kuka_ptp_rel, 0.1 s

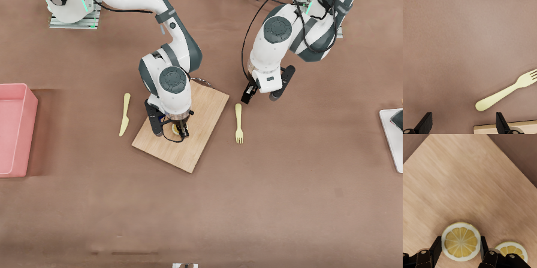R joints 57 46 -17 -89 17 133 103, 511 -45 32, -1 0 -100, -94 -33 1, 57. L joints -33 12 -5 -134 -1 146 -98, 399 207 100, -1 1 -100, 86 -51 -1, 88. Camera 896 21 1057, -33 1 -94, -2 100 2

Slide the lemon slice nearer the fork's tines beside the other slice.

R: PTP_REL {A1 0.01, A2 0.01, A3 0.01, A4 0.07, A5 -0.02, A6 -0.07, A7 0.01}
R: GRIP(17.0)
L: GRIP(88.3)
